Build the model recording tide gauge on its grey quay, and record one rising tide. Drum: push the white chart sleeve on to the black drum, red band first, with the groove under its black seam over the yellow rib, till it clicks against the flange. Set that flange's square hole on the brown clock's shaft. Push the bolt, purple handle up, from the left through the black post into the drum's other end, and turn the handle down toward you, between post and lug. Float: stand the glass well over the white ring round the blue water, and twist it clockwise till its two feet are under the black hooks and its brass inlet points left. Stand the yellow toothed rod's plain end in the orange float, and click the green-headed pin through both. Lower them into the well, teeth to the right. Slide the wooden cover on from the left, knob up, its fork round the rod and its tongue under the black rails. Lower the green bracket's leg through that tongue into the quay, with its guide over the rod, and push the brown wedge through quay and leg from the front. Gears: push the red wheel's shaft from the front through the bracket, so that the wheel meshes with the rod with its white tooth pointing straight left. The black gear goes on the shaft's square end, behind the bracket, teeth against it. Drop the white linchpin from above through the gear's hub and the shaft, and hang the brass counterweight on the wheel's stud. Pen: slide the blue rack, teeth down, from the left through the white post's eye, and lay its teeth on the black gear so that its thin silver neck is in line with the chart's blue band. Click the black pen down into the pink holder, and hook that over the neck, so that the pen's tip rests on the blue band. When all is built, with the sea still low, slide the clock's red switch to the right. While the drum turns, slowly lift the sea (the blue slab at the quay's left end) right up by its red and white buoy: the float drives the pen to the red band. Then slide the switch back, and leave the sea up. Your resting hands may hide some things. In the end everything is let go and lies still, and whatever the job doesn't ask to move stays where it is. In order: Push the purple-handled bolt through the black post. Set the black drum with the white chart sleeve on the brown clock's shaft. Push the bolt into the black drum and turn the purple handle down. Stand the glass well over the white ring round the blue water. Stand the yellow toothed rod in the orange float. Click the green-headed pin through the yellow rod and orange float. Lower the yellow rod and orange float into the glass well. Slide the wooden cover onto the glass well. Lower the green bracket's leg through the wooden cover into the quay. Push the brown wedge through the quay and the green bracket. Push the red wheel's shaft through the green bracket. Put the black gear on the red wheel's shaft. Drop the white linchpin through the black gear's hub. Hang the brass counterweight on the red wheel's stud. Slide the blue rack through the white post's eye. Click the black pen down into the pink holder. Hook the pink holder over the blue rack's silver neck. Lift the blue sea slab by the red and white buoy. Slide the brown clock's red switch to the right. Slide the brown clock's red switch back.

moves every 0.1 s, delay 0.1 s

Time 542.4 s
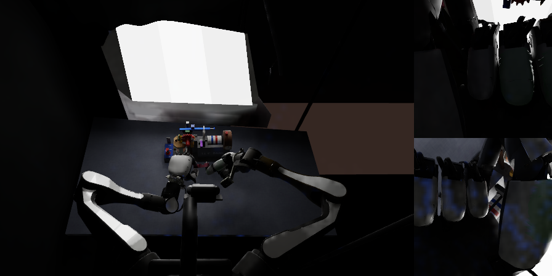C556 R505746373402521502480414452011 L493750380582542538482456588009

R500502497
hold
hold
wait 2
R499498502
R498496505
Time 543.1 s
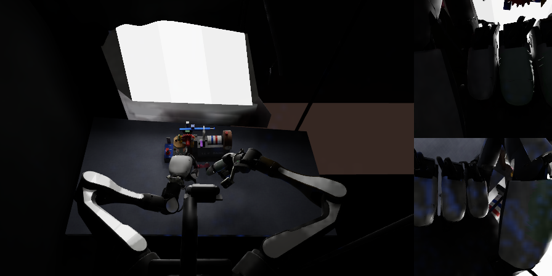C556 R506746372403522501480414452011 L493750380582543537482457588009

R498497505500500500524
R498498504500500500524
R499498503500500500516
R499497504501501501511 L501501498
R500497504501501501507 L501501498
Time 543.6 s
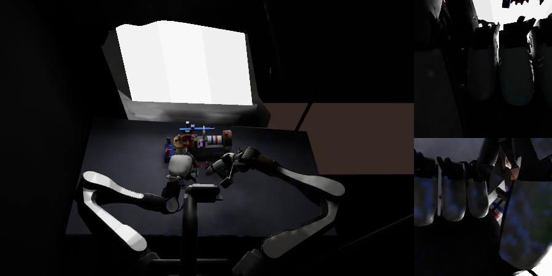C556 R505746371403523499480414453021 L493749381582542538482456588009

R501498504501501501506 L501501498
R500498504501501501505
R500499503501501500505
R501499502
hold
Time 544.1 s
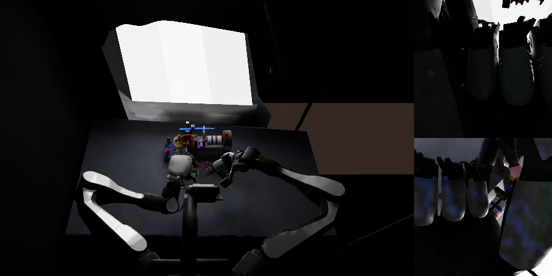C556 R505746372403523499480414452024 L493749381582542538482456588009

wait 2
R500500501502507502507
R500500502504513504507
R501501498506513504506
R501501497506513504505
R501501497507513503505
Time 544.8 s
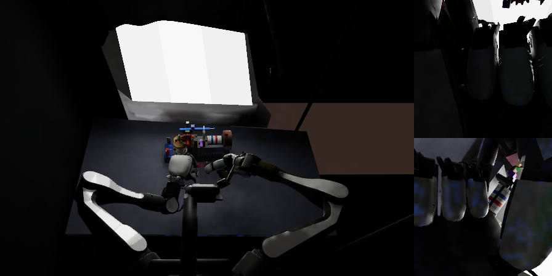C556 R505745375403516521476416452026 L493749381582542538482456588009

R501502496506513502500
R498502495506512502500
R496502495506512503500
R496502495506512503500
R496503494506511502500
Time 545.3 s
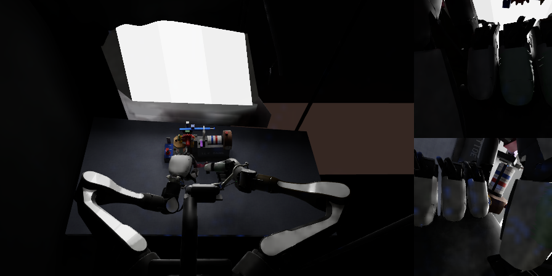C556 R505743377413504549469419450027 L493749381582542538482456588009

R495502495506512502500
R495502496505512503500
R494502496505512503500
R494502496505513503500
R494502497505513503500
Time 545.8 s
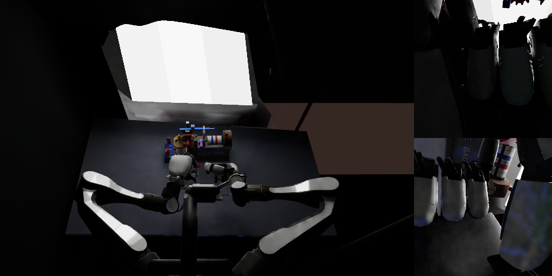C556 R505743379429491570461422451027 L493749381582542538482456588009

R493503497505513503500
R493503496503507501500
R493504495
R496502497
hold
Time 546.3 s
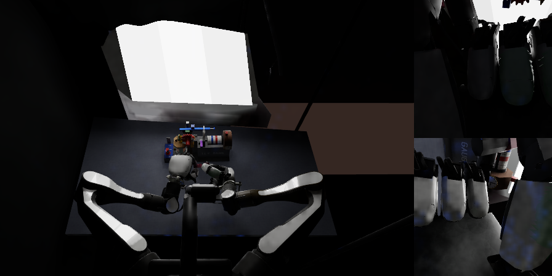C556 R503743378441484579458423453027 L493749381582542538482456588009

hold
hold
R500501501502503502493
R500501503503505504493
R498503501502503502486
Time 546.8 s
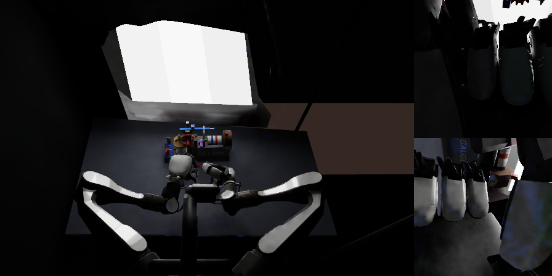C556 R504743379443482580457423453027 L493749381582542538482456588009

R498502499500500501489
R499501499500500500493
hold
hold
hold
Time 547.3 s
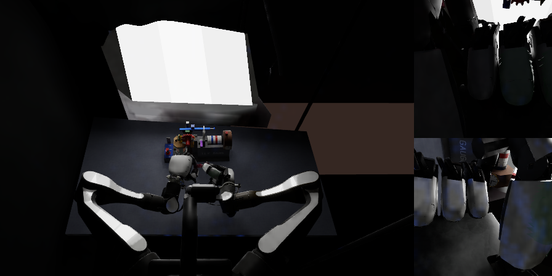C556 R503743379444480581458423452016 L493750381582542538482456588009

hold
R500500500500500500487
R500500500500500500487
R500500500500500500490
R500500500500500500491
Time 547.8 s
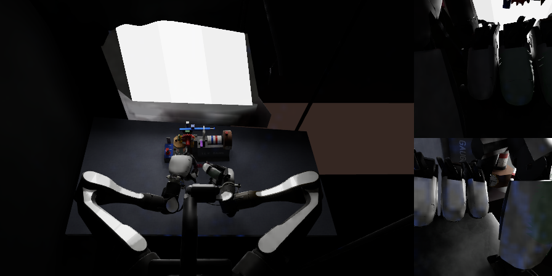C556 R503743379444480581458423452014 L493750381582542538482456588009

R500500500500500500491
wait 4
L500500500500500500517
L500500500500500500517
L500500500500500500512
L500500500500500500507
L500500500500500500506
L500500500500500500505
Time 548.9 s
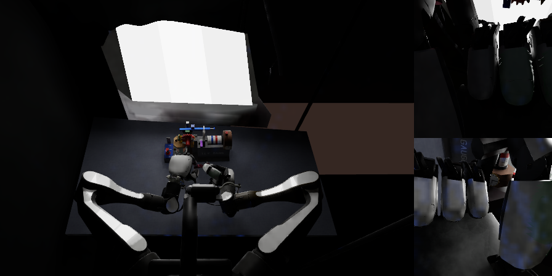C556 R504744378445481581457423453014 L493749381582542538482456588014

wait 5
L487494495
L474488490
L467477495502505508540
L465469502505510515540
R504493507503494496491 L473466512507516520533
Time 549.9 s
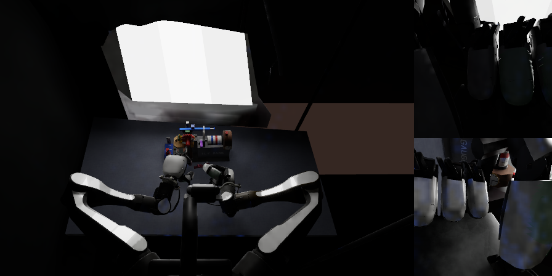C556 R504744378445481581457423453014 L487744377583545532490455589030

R508487515506489491491 L480470519507519523521
R512477522512482485491 L486477525506521524513
R514471525516477480491 L489483529506520524509
R512471522518475478491 L492488535504519524506
R509472519519475478491 L497491539502519525505
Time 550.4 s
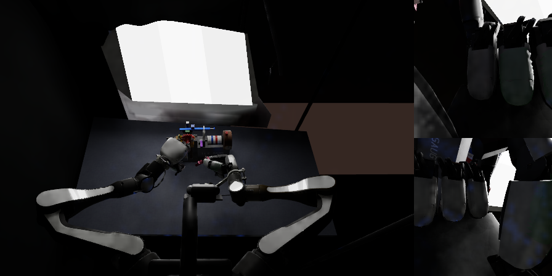C556 R504737384417489555460444428014 L481735386566574510541453578052

R506477513519475477491 L500488547501518525505
R504480510519475477491 L505484551500518525500
R504485509520476476491 L510478552500515524500
R504487509521476476491 L516473550499513522500
R505490509521477476491 L521476541498510516500
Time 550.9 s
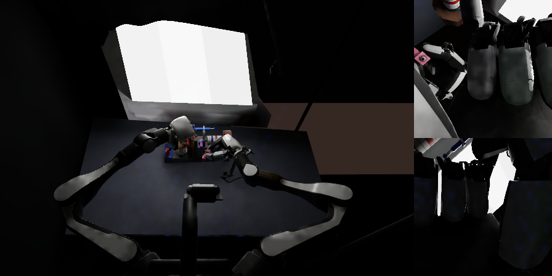C556 R505730388403522512485487402014 L478730408528596497576480561053

R505491510522478476491 L523480533498507510500
R506493512523478475491 L518492527499504505500
R505494512523478475491 L512500525
R505494515523479476491 L507504520
R504495516524479476491 L504505516
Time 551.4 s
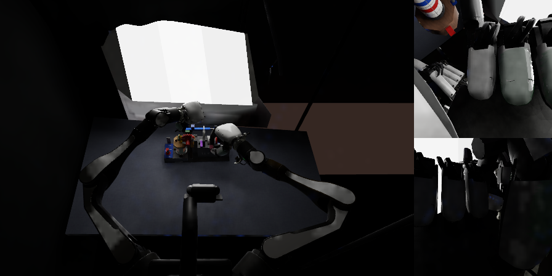C556 R509728393424565495527525407014 L485724423515599495583490554053

R504496518525479475491 L503503509
R504496519525479474491 L502502504
R502495520525479475491 L502501500
R501495521525478476491 L502501499
R497497519523478478491
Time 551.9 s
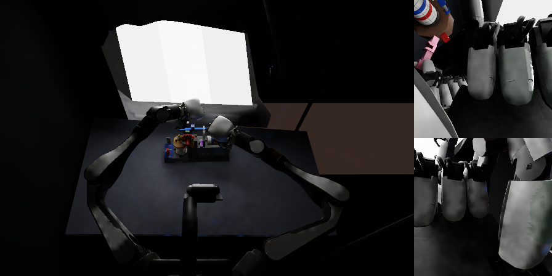C556 R513726404464593512573536441014 L485725426515599494583491555053

R495499519523477477491
R492505516522476477491
R490509515521475476491
R490513510517477479491
R489515508514479482491
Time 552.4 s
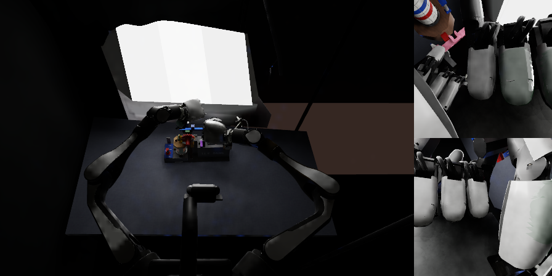C556 R512727413493590542598513488014 L485725426515599494583491555053

R492519508507488490491
R495521510501496497491
R498514507
R499506503
R498501500
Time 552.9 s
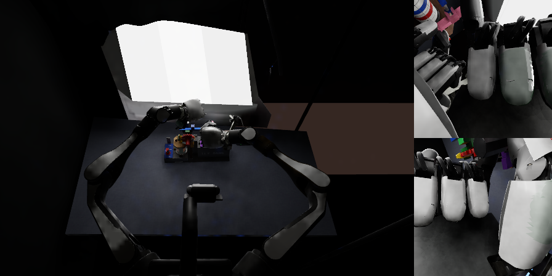C556 R510735417498587550600500503014 L485725426515599494583491555053

R498500499
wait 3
R499501500
R498502499
R498502499
R499503499
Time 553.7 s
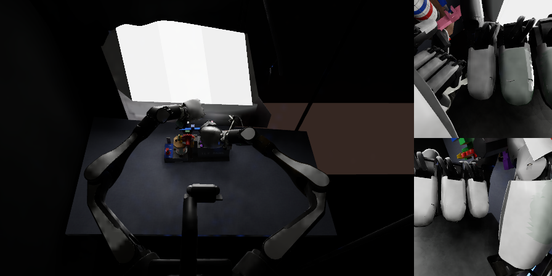C556 R510735417498587550600501503014 L485725426515599494583491555053

R500503499
R500503500
R500503500
R501503500
R501503500
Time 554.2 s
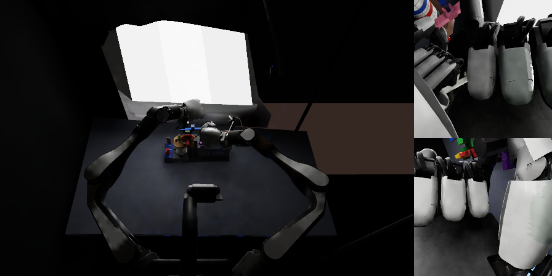C556 R510736417498587550600501504014 L485725426515599494583491555054

hold
hold
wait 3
R501502500
R501503500
R501503500
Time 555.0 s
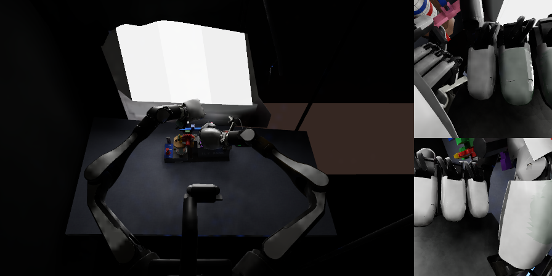C556 R510736417497586550600501504014 L485725426515599494583491555054

R501504500
R501504500
R501505500
R501505499
R501505499
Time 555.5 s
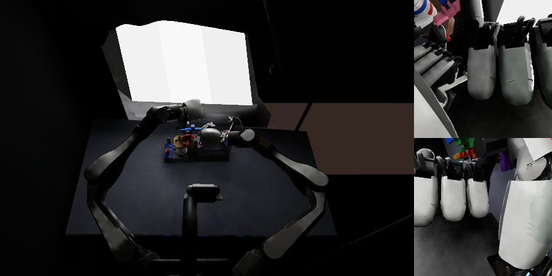C556 R510737417497586551600501504014 L485725426515599494583491555054

R501504499
R501502500
R500502500
R500502500
hold
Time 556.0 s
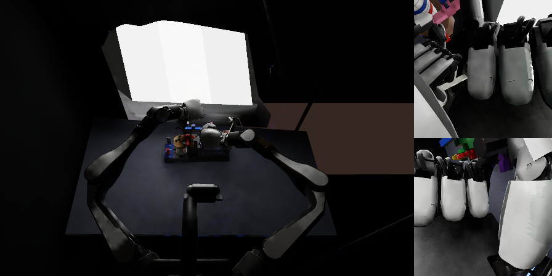C556 R510738417497586551600501504014 L485725426515599494583491555054

hold
hold
hold
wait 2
L507498509499505508500
L513496518500511515500
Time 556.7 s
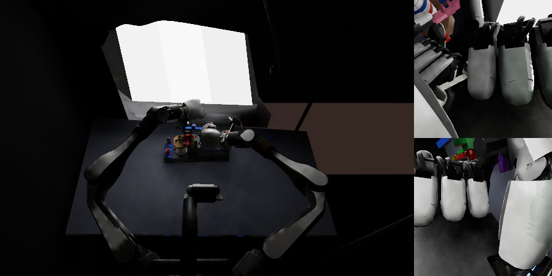C556 R510738417497586550600501504014 L484726426512599493584493554054

L524493520499515518500
L534491517497517518500
L536491509495516516500
L537490502494514513500
L528492498496508507500
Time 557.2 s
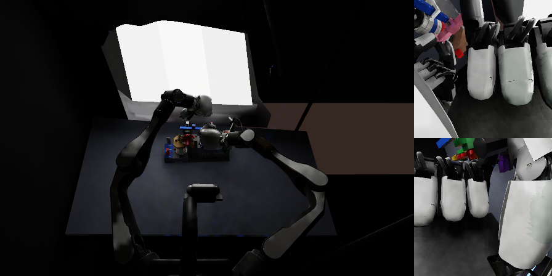C556 R510738417497586550600501504014 L490724435480598492592521533054

L520495496498502502500
L512497497
L502498500
L497499501
L498499501
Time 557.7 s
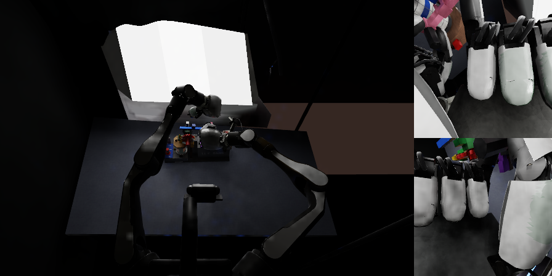C556 R510738417497586550600501504014 L498723434476597491593526527054

hold
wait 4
R501498499
R503497498
R503497498
R502497499
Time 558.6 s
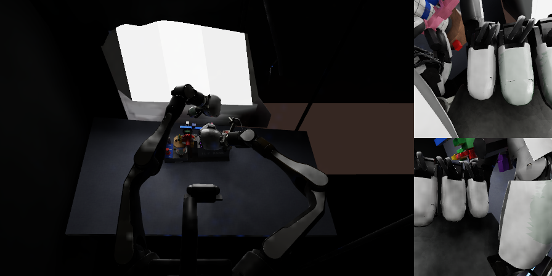C556 R510738417497587550600501504014 L497722434476597491593526527054

R502497500
R501497501
R501497501
R501497501
R501498501
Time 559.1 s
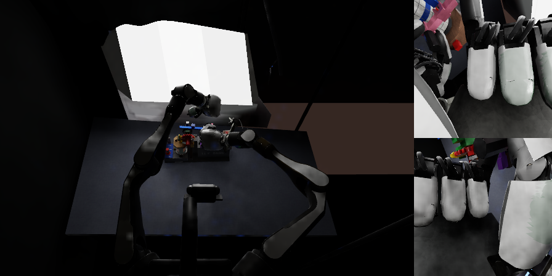C556 R510738416497587549600501504014 L497722434476597491593526527054

R501498501
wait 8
R498500500
R497501501
R497501502
R498500501
hold
hold
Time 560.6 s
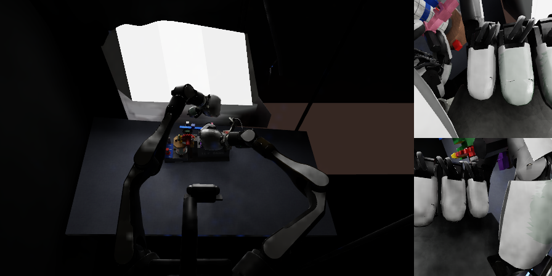C556 R510738416497587550600501504014 L497722434476597491593526527054

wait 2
R500503501
R500504501
R501505500
R501504500
R500504500
R500503501
